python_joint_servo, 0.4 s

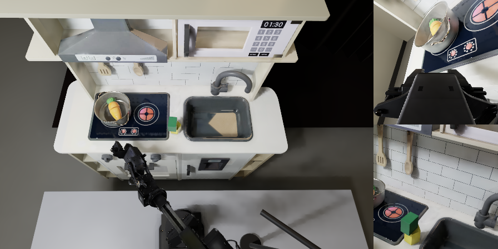R joints 38 -23 57 25 -10 30, 241 175 375, 76 51 -40, 6 -68 -73, 31. Camera 1 0 1051, 41 -4 -91, -5 -100 2
arm.servo_j([0.671, -0.403, 0.990, 0.441, -0.181, 0.526])
arm.gripper.move(0.031)

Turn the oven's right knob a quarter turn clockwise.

arm.servo_j([0.904, -0.347, 1.259, 0.749, -0.679, 0.618])
arm.gripper.move(0.030)
